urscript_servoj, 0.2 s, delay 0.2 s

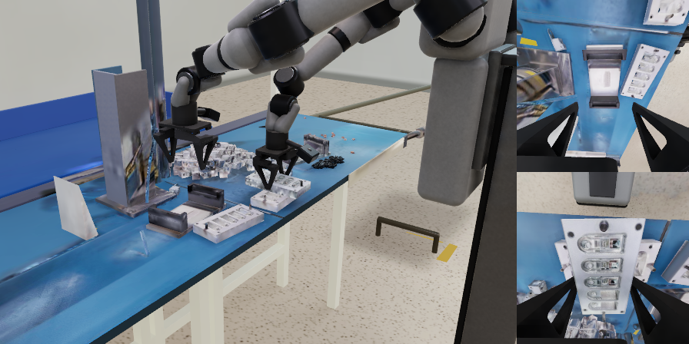R joints -66 4 -97 -60 -36 -30 -45, 406 27 45, 0 0 -100, -6 100 0, 76. L joints -51 46 -57 -89 -14 36 -72, 498 249 141, -1 1 -100, -99 -11 1, 87. Camera -277 1014 537, 56 -75 -36, -80 -60 1
servoj([-1.1523, 0.0773, -1.6909, -1.0504, -0.6214, -0.5274, -0.7827]) # right
rq_move(40) # right
servoj([-0.8869, 0.7972, -0.9874, -1.5551, -0.2453, 0.6235, -1.2531]) # left
rq_move(8) # left

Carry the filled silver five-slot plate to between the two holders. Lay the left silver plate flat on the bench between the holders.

servoj([-1.1253, 0.0629, -1.6924, -1.0310, -0.6412, -0.5175, -0.7707]) # right
rq_move(156) # right
rq_move(7) # left
